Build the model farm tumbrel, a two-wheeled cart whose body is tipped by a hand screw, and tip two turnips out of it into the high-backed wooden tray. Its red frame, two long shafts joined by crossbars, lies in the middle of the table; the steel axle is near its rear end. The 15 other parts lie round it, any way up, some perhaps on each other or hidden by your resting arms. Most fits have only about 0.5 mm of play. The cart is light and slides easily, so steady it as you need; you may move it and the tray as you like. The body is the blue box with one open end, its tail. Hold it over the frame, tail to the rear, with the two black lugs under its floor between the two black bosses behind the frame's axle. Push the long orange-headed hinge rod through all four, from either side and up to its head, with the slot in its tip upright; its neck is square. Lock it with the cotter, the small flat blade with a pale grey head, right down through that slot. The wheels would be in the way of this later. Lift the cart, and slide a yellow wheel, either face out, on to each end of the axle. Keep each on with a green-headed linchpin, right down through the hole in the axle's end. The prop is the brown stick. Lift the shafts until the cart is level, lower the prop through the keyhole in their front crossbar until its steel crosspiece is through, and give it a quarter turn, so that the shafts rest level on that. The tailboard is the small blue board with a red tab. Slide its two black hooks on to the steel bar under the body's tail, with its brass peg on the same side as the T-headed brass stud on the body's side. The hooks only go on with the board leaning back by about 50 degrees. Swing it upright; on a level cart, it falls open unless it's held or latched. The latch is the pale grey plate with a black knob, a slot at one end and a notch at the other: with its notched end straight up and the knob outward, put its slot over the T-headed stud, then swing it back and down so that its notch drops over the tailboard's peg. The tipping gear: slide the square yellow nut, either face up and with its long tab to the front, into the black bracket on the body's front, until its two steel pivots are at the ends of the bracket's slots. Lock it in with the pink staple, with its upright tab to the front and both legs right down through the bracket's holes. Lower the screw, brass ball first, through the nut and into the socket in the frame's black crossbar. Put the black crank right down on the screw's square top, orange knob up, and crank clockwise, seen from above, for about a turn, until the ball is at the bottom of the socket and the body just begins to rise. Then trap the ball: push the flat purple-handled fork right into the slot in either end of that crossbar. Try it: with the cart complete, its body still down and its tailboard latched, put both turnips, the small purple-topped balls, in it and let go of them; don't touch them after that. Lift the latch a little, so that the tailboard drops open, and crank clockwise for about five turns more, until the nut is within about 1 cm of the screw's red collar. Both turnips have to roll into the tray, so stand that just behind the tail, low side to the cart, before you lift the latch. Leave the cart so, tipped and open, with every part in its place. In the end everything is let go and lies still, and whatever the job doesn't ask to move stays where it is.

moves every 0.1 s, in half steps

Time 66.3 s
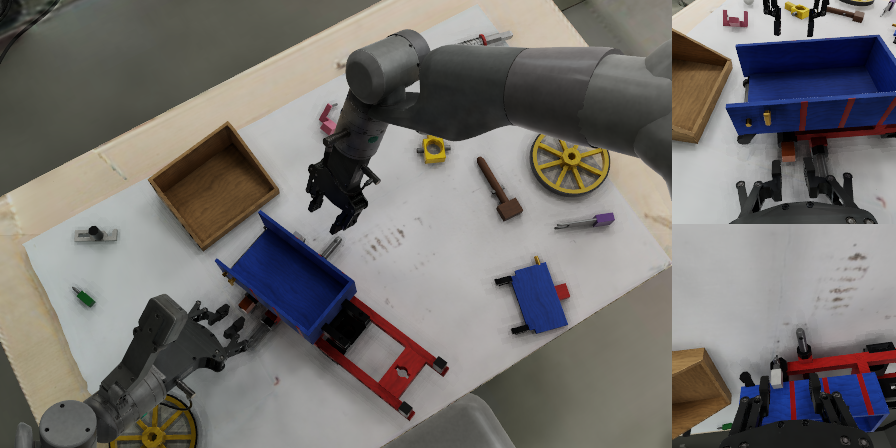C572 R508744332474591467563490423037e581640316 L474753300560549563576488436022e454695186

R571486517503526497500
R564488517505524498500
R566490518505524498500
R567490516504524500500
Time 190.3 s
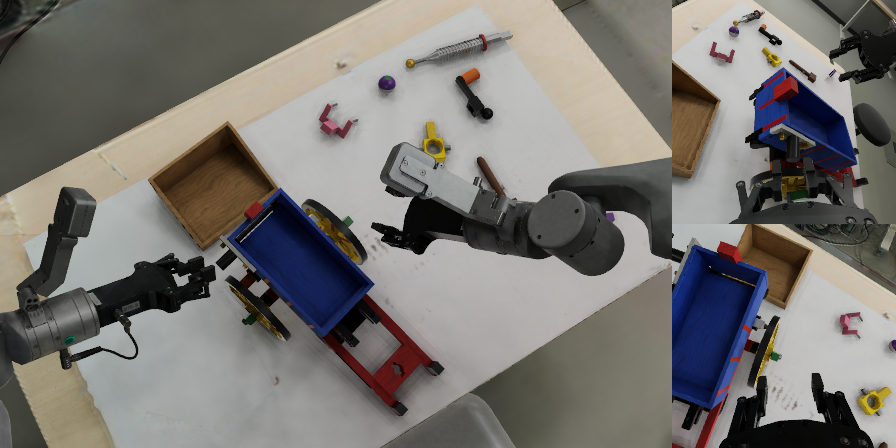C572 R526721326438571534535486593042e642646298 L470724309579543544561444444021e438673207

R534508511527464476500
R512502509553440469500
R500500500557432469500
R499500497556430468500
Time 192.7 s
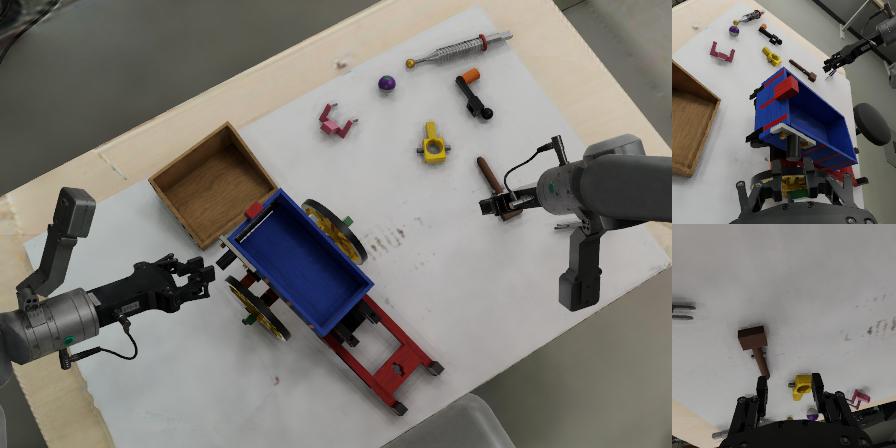C572 R566743337478594526407489464042e645640295 L470724309579543544561444444021e436670208

R527528507500494485500e493516506
R516516502499496491500e497514503
R511516500498498495500 Le495488502
R512518503498496493500 Le494486504
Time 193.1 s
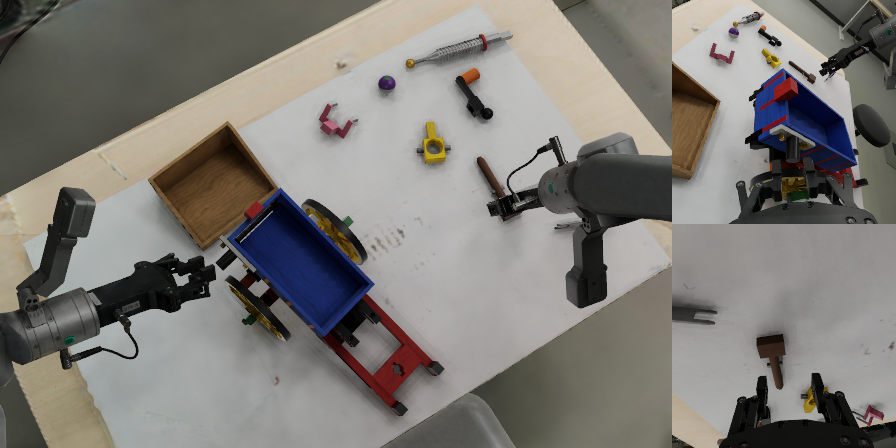C572 R569747338484595525408494462042e644641296 L470724309579542544561444444021e436669208

R512518503498496493500
R510514502498496493500
R508512501498496495500
R508512501500498496500
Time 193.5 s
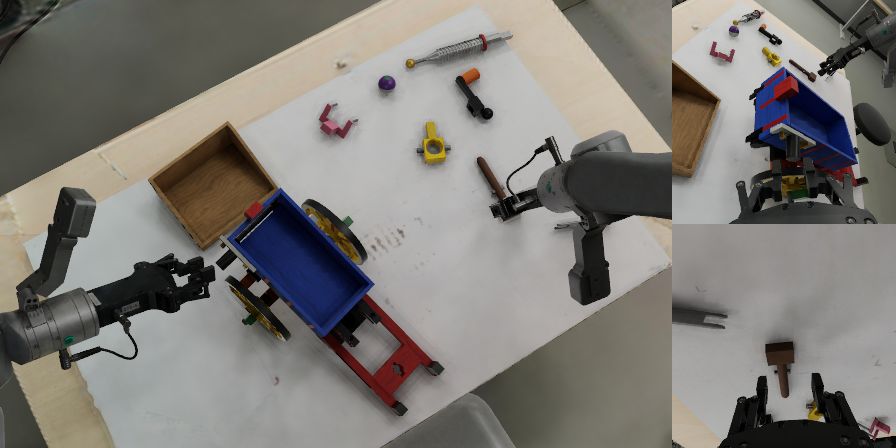C572 R571749338487596524409498459042e642642297 L470724309579543544561444444021e436668209

R508512501500498496500
R508512501500496496500
R506508500
R503506499
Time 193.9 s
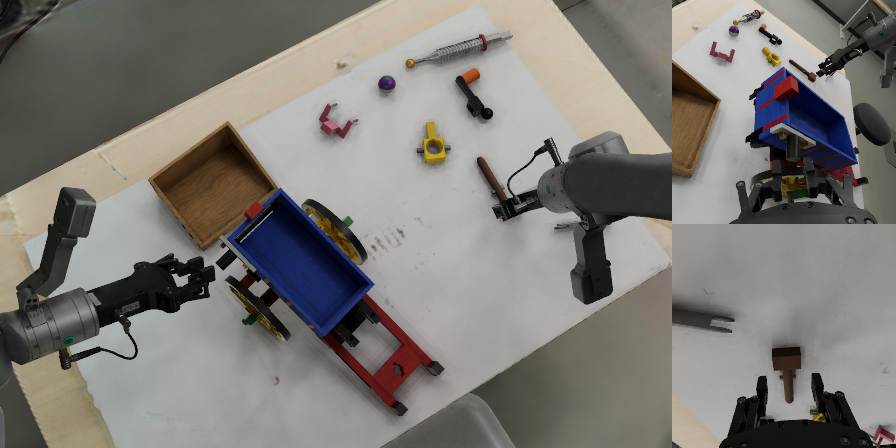C572 R572751339488596524409500458042e642643298 L470724309579543544561444444021e436668209

hold
hold
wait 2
R502510501499500497500
R502518501
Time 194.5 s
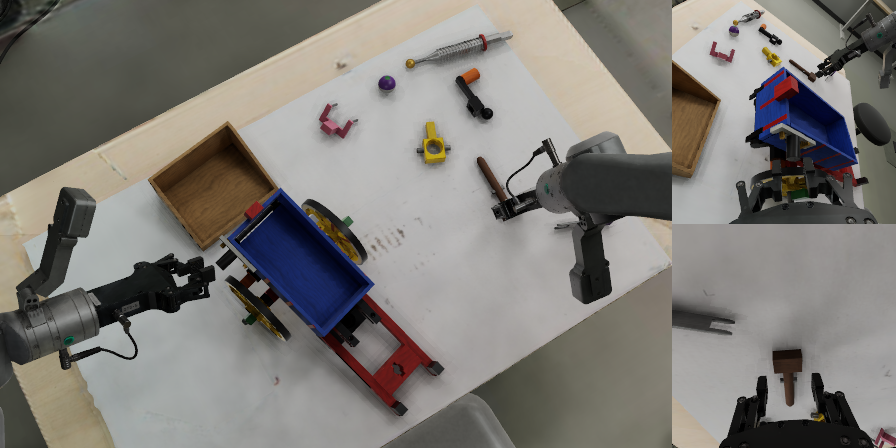C572 R572753339489597524409500458042e641643299 L470724309579543544561444444021e436668209

R500524500
R499526502
R499524502500498500494
R501522503500498500494
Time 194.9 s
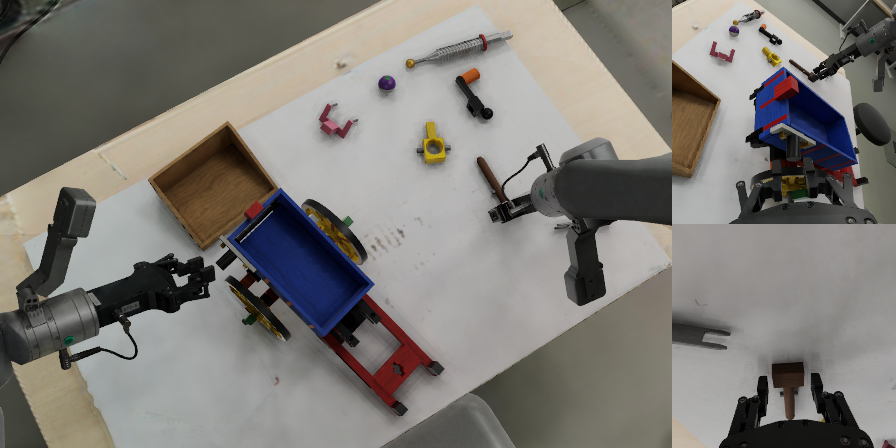C572 R572757339489597524410500457039e639645300 L470724309579543544561444444021e436668209

R502516501500500500495
R500512500
R499508502
R499506502
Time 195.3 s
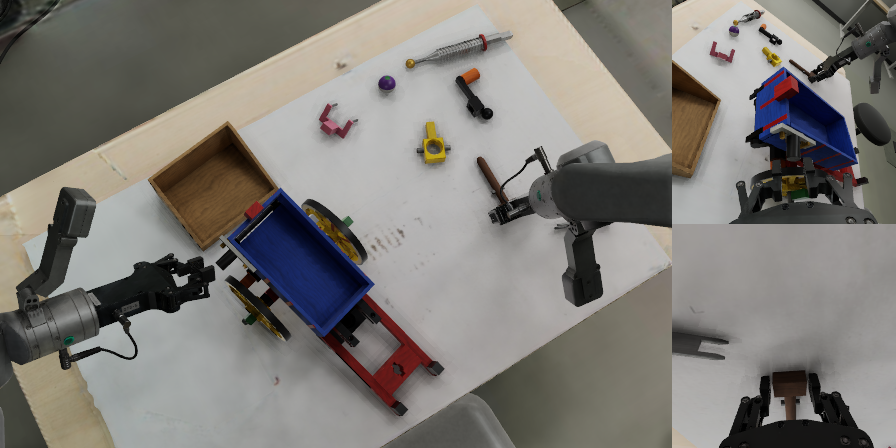C572 R572760339489597524410500457036e638646301 L470724309579543544561444444021e436668209

R500504500500500500480
R500502500500500500480
R500500500500500500487
R500500500500500500488
R500500500500500500488
R500494500
R500488500
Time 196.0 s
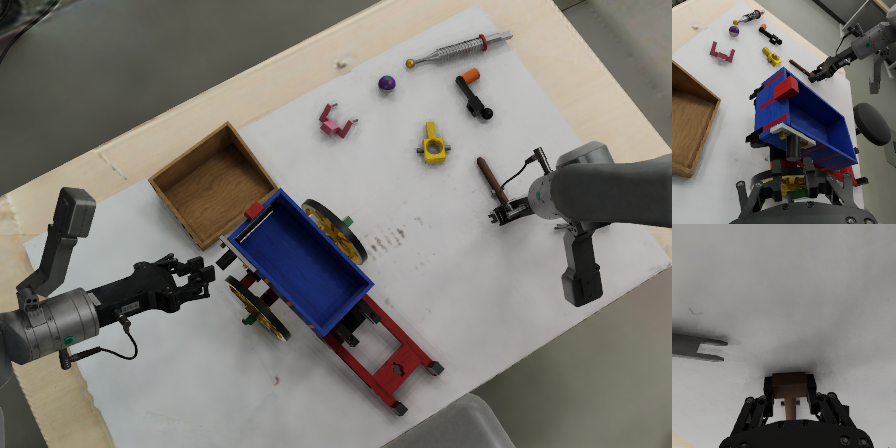C572 R572760339489597523410500457030e638646301 L470724309579543544561444444021e436668209

R502478501
R500470504
R500462504
R499456504
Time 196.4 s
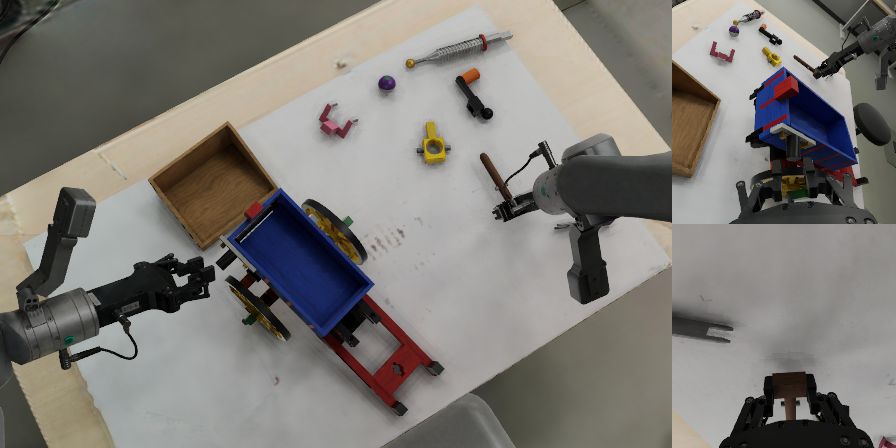C572 R572754339489597523410500457030e640644299 L470724309579543544561444444021e436668209

R499472504
R498488506
R501496503
R501496503
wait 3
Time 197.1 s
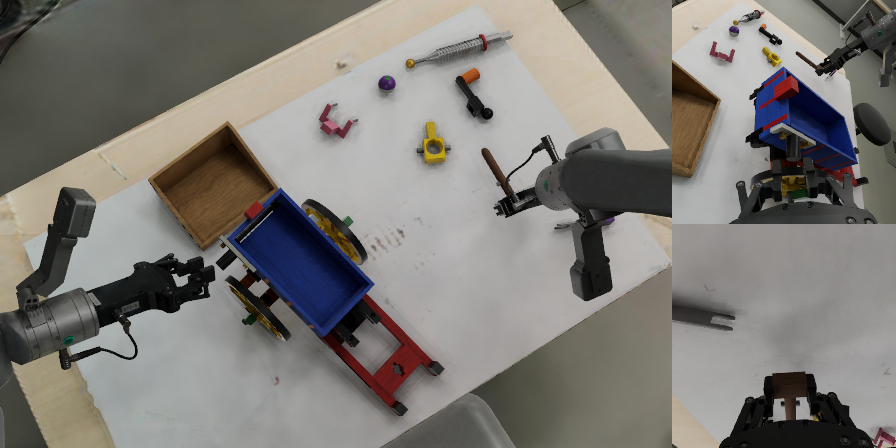C572 R572751339489597523410500457030e641643299 L470724309579543544561444444021e436668208

hold
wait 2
R494494498497504503490 L503490499504504506505
R489486496493510508490 L504482500509506510505
R480476496490516513490 L506468500513510516500
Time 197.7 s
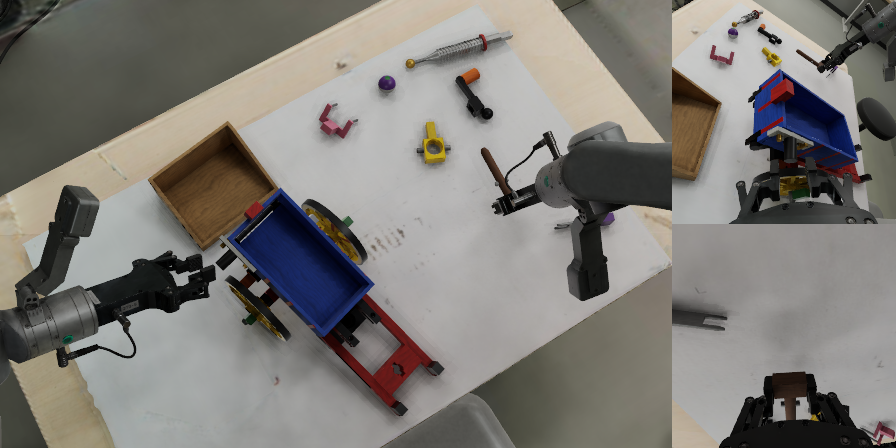C572 R570749338486597520408495462030e641642298 L470722309578545543562450440025e435666208

R474470494487520516490 L508462501513514520500
R462462492484522519490 L510454502518516524500
R456458491481524520490 L512456503520518525500
R452456492482524519490 L513456501518520524500
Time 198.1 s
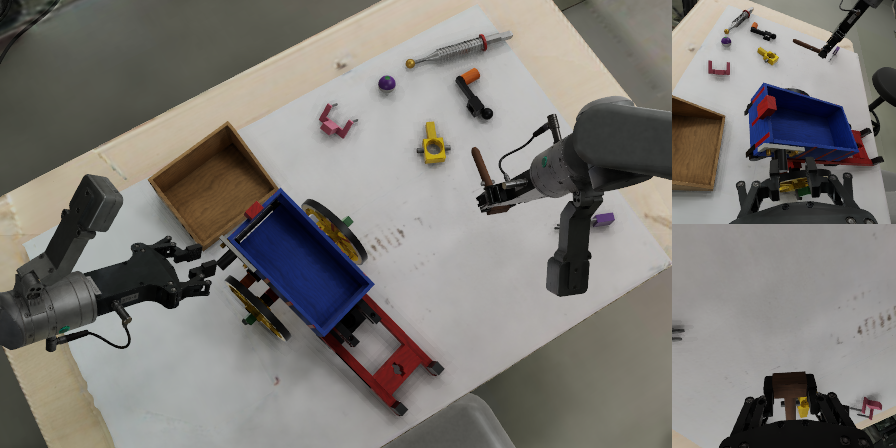C572 R562742335475596510405477480030e642641297 L471714309574554541562469428025e432661206

R451454489480524518490 L513458501518522526500
R445456487480524518490 L513460501518522524500
R442458488481522516490 L513462501516520524500
R462474492488512508490 L509476499511512515500
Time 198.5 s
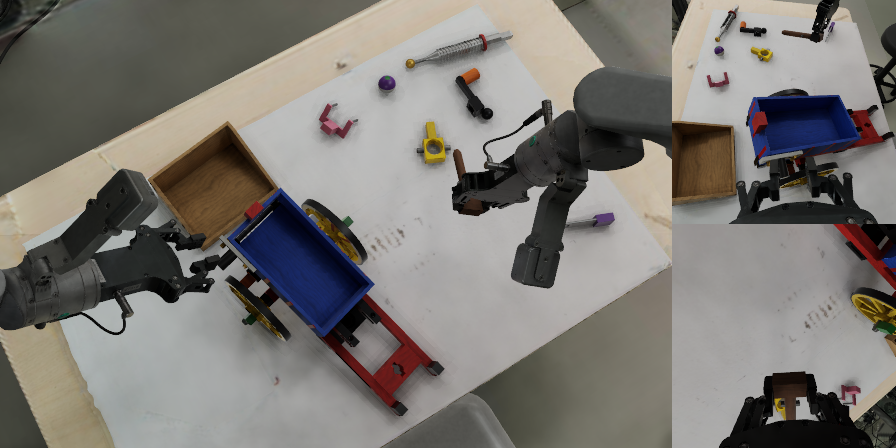C572 R552733332465594500406465500030e641641299 L473706309569562538555489417025e431655207

R462474492488512508490 L511478500512514513500
R448466484480518512490 L512478498512518520500
R456472491486514509490 L513476501509516514500e496472509
R456474491486514509490 L513478501509516514500
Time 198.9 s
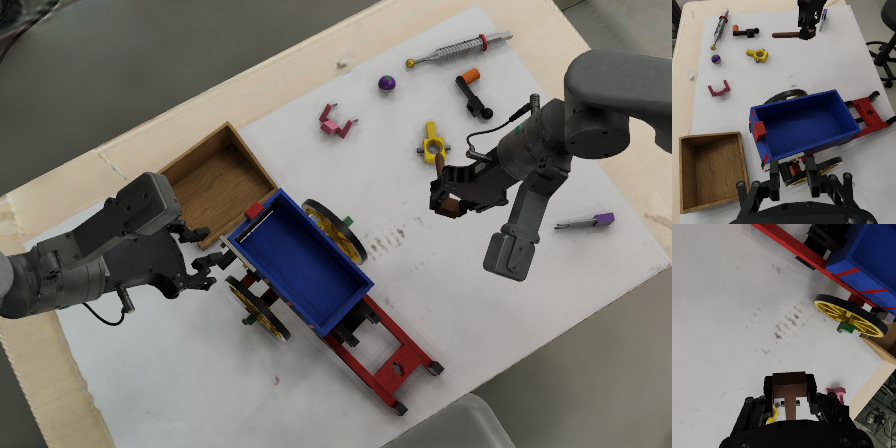C572 R543727329458591493410459516030e639641300 L474702309566566535546501411025e430651208

R446468483479518509490 L511480500512520520500
R455472489484512507490e486514509 L514478501509516514500
R455472489484512507490e486516509 L514480501509516514500
R447472481477518510490 L513480499510522517500
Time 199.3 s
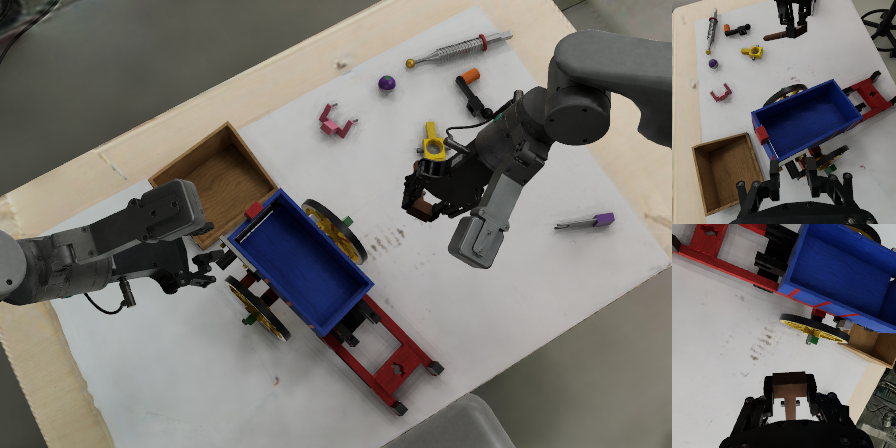C572 R533720326451586486415457532030e636643303 L475699309561572533534513407025e430647209

R453476483484512509490 L513482499509518514500
R457478485483512506490 L513484501509516514500e500470511
R445470480476516507490 L515482500510522517500e502464516
R454476486483512506490 L513482501507518516500
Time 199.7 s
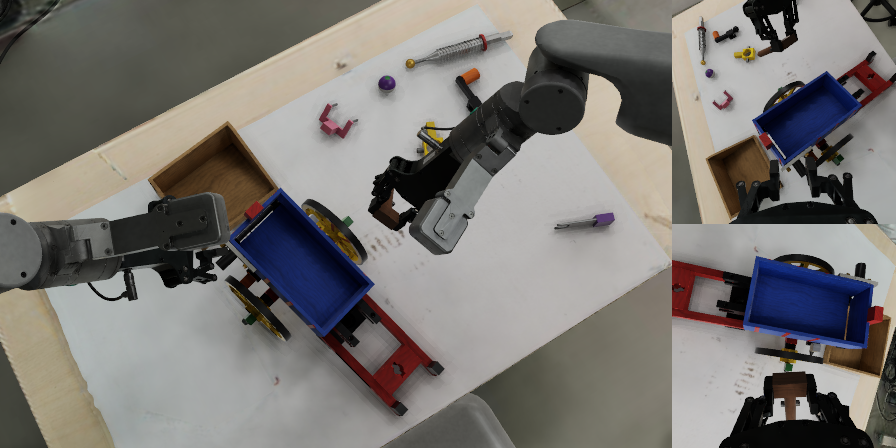C572 R523715322445581479422459547030e632644305 L477695310557576530520523405025e430642212

R456476487483510506490 L513484499507518516500
R445470482474514507490 L513484499510524519500
R458478487481510503490 L513486501507518514500
R458478487481510503490 L514488501506520513500
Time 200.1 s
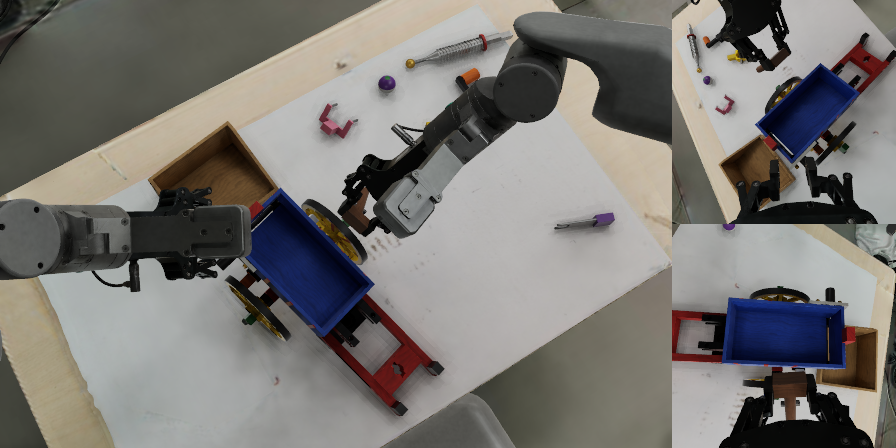C572 R513709319440575472428464559030e627645308 L479692310552581527504529404025e431638214

R445470480472516506490 L516488498508526518500e509460521
R460482486481510503490e480520507 L512488503506518511500e506460513
R464484488480508503490e478524506 L508488501506518513500
R449474482468514505490 L511488500508526518500
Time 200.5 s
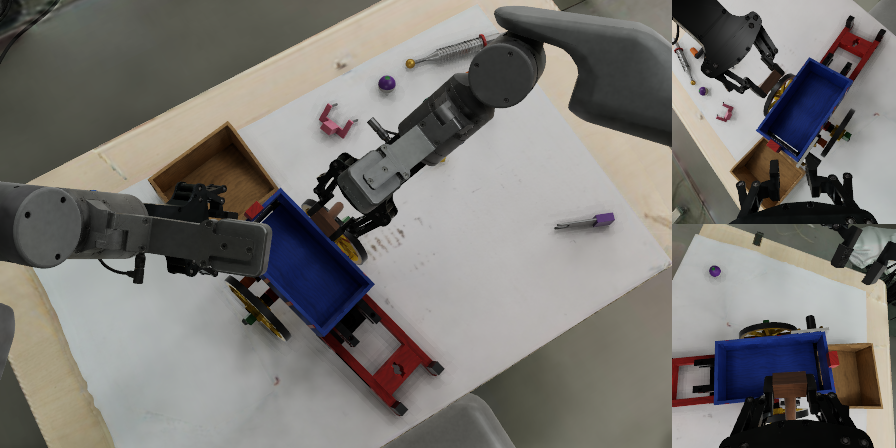C572 R504703316434567465435474572030e622649310 L481690310547585523486534407025e432632218

R444472480466514504490 L517484500509532521500
R451476483466514504490 L516488502507530520500e516458524
R471488491480508503490 L510492502504518512500e513460516
R475492492480506501490 L506492502504518512500
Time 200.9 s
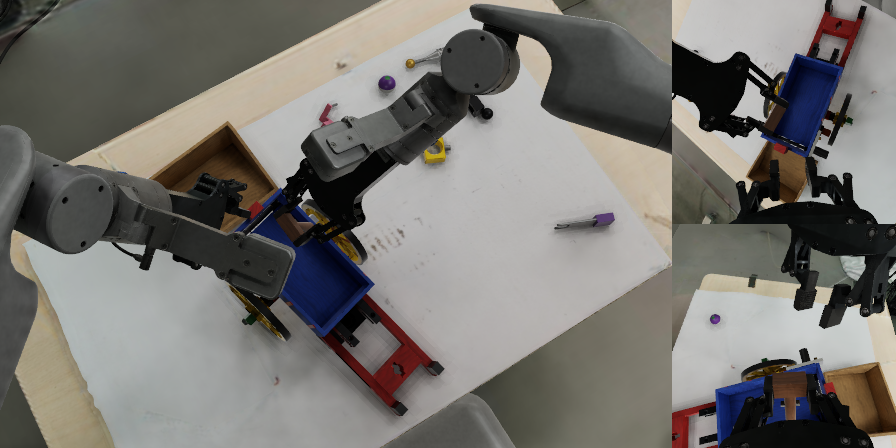C572 R496699313430557457442488581030e617651311 L483688310541589519465535413025e435626222

R472486489474508500490 L508494501505522515500
R476490490480506501490 L510496502504518512500
R481492493480506501490 L511496500504522512500e519462516
R481492493478506500490 L511498500503528514500e524454520
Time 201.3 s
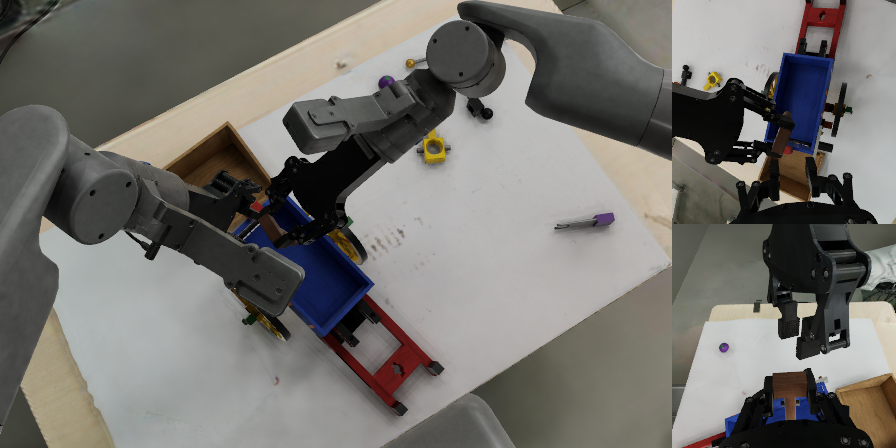C572 R491695311427549452446501584030e614653312 L485687310536592516448534421025e438621225

R487498495487504499490 L506496502504518512500
R494502498 L508498501502520512500
L512500498502530516500
L510500502502520512500e524466516
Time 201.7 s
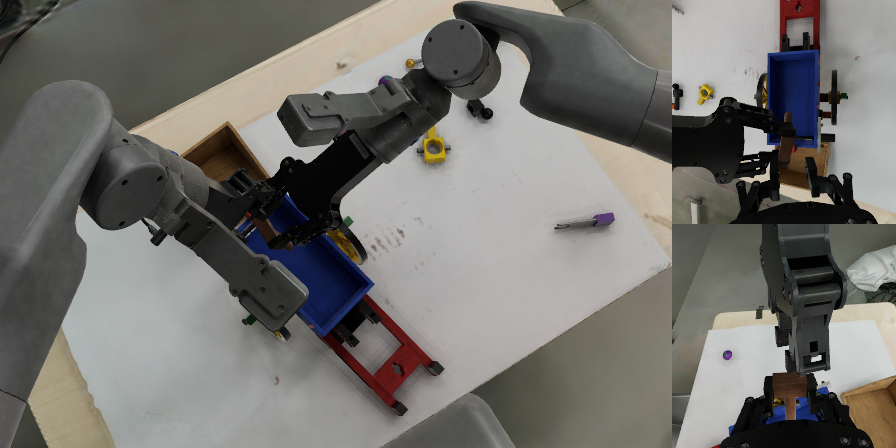C572 R490695311426547452447504585030e613654312 L487687310530595512433530432025e442617229

L508502501501518509500e526462515
L504504501502524516500
L507504503502520512500
L508504501499518508500
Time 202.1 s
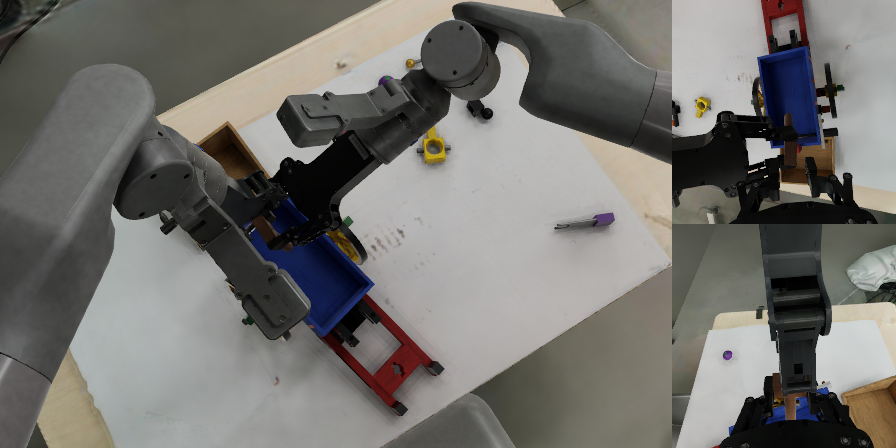C572 R490695311426547452447504585030e613654312 L488687310524597509422525443025e446612232

L506506502500520511500e529474518
L506506500500512506500e523474511
hold
hold
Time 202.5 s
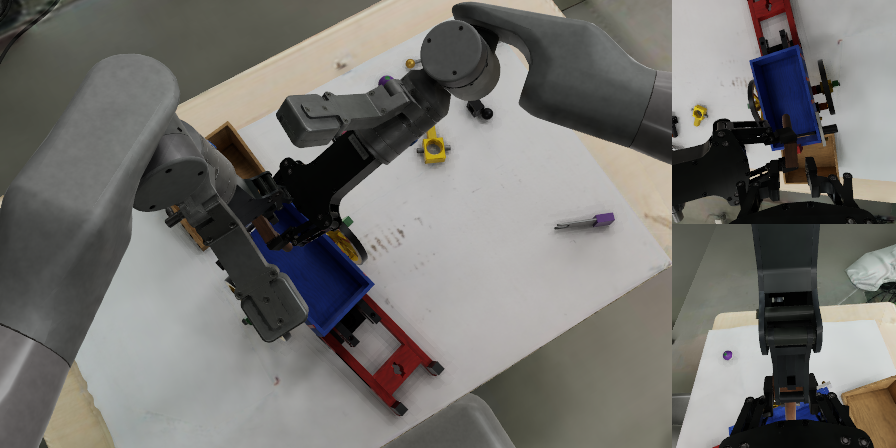C572 R490695311426547452447504585030e613654312 L489688310521597507417522448025e449609234

hold
hold
L500512504503502499494
L499522508505504498494
L503528503
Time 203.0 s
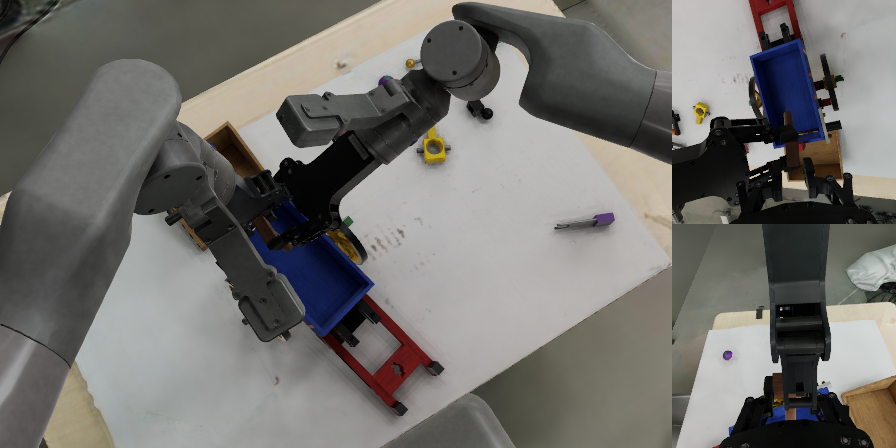C572 R490695311426547452447504585030e613654312 L489690312522597510417524450021e449610234

L507526498e508500507
L505520498e510492506
L503514497
L505514498
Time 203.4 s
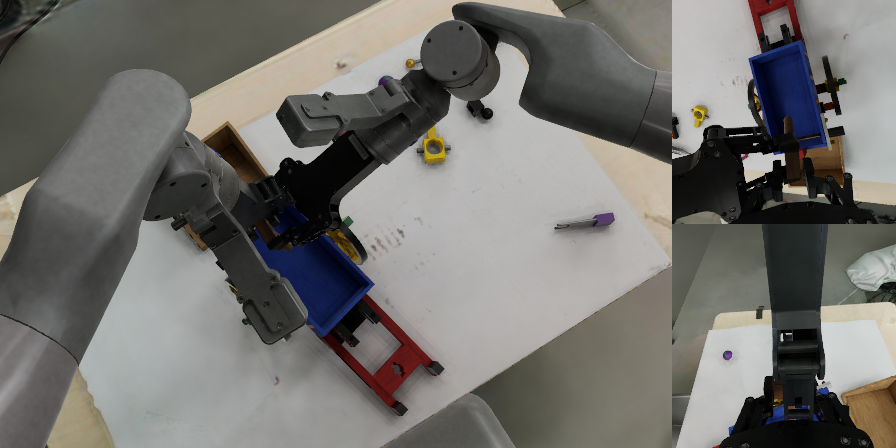C572 R490695311426547452447504585030e613654312 L489693312522597510417524450020e450610235

L503510499
L503508497
L503504499
L503504499
L501504498
L501504498
L501504498
L501504498
L501504498
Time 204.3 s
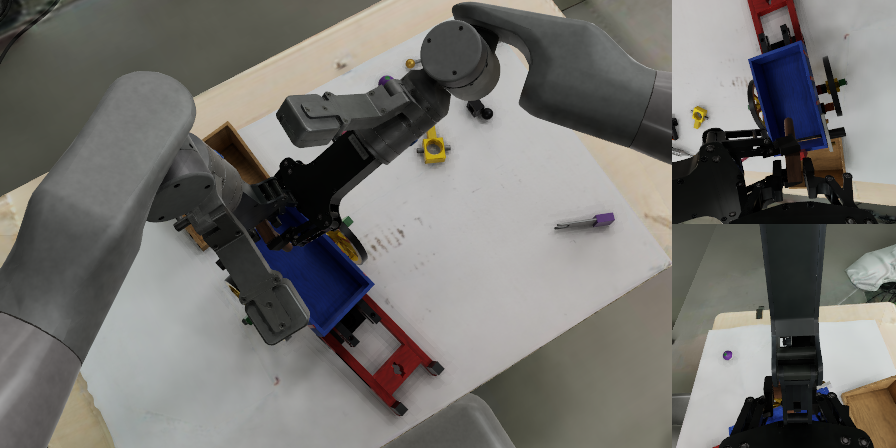C572 R490695311426547452447504585030e613654312 L490694312522597509416524450020e450610235

hold
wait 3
L501502498497498501500
hold
hold
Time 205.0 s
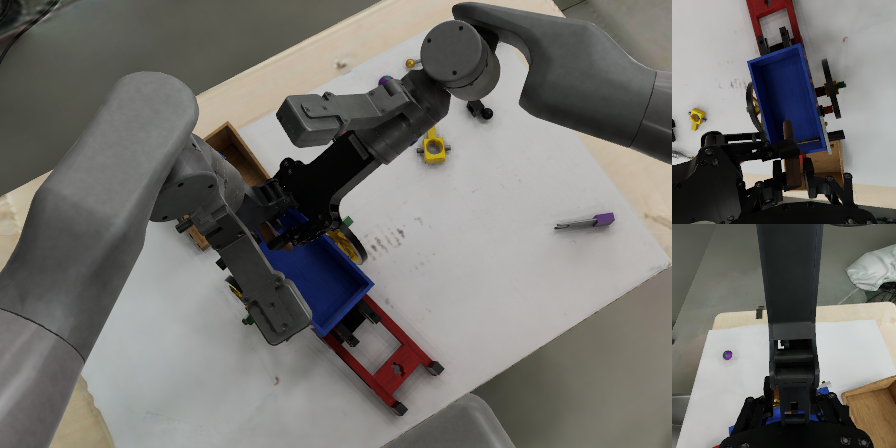C572 R490696311426547452447505585030e613654312 L490695311522597508417523450020e450610236

hold
hold
L499500502500500500480
L499500502500500500480
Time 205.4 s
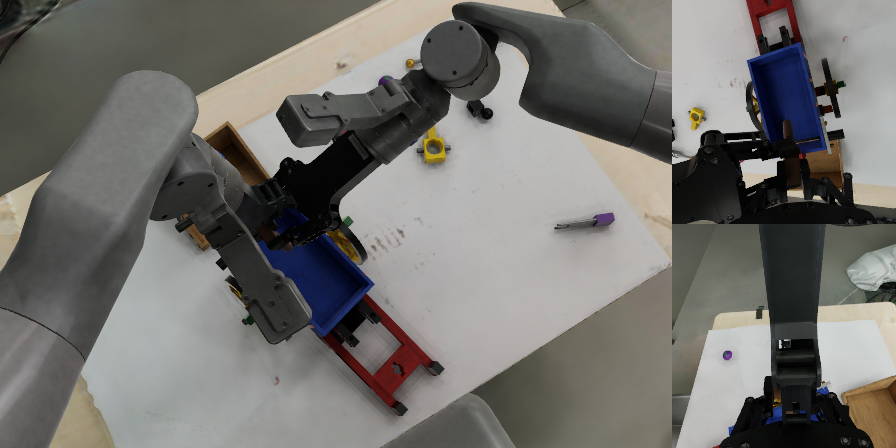C572 R490695311426547452447505585030e613654312 L490695312522597508417523449013e450610236

L500500500500500500489
L500500500500500500489
L500500500500500500489
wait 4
R500500500500500500514
R500500500500500500509
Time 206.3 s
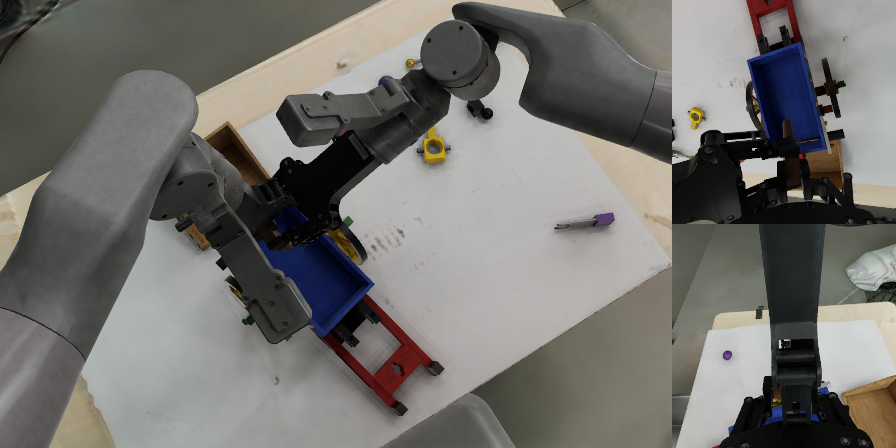C572 R490696311426547452447505585035e613654312 L490695312522597508417523449013e450610236

R500500500500500500506
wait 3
R504498501
R507494503
R515490510
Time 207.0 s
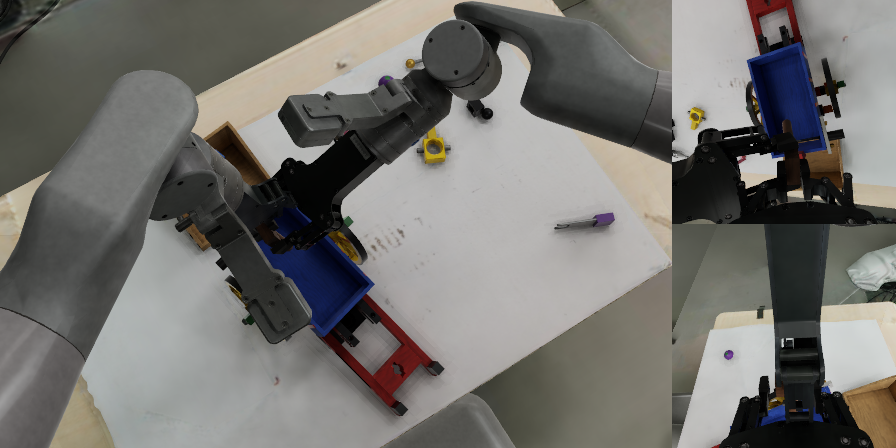C572 R491695311427547451447505585038e614654312 L490695312522597508417523449013e450610236

R521486517
R528482522
R531480525
R531480525
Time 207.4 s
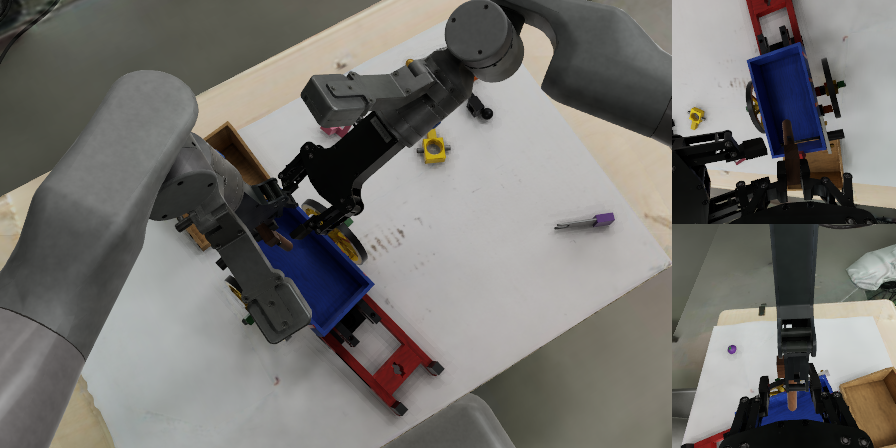C572 R496692314427547451447505584038e617652311 L490695312522597508417523449013e450610236

R529480524
R531502508500498504488 L503480497
R531524493501494509488 L507462494
R542546480502492507492 L509442488501502498490
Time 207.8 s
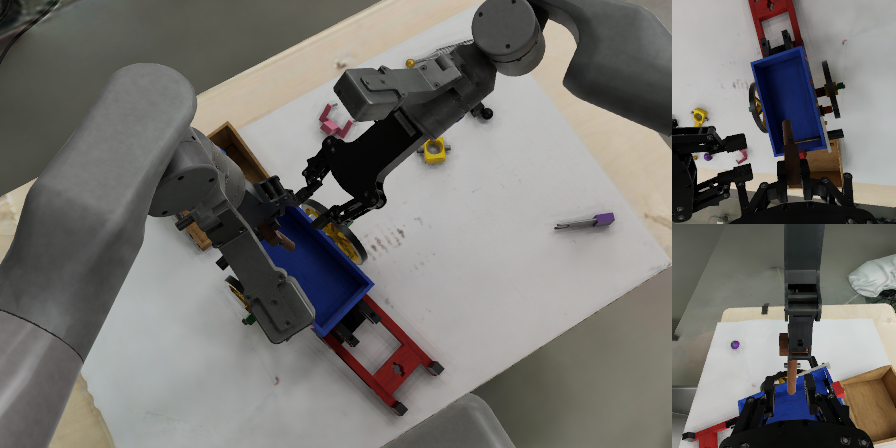C572 R502693314426544449444501583028e621652309 L491690310522597507417523449012e451607235

R550552477502492507500 L511436483498502499490e514454482
R542544480500494504500 L509446488e519454486
R542544480500496504500 L509450482499502502490
R547546478502494507500 L516446472496502500490
